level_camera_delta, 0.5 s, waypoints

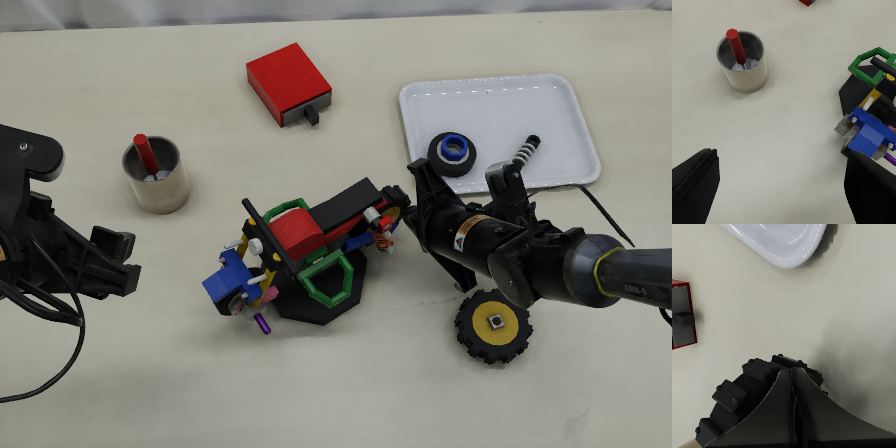R 120 673 375, -36 71 61, 41 71 -57, 0. L -197 483 247, 17 80 58, 95 2 -31, 71. Camera 737, 3 88 47, 100 -4 0

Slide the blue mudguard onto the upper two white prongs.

R503498497500500500500 L519504495503523502489
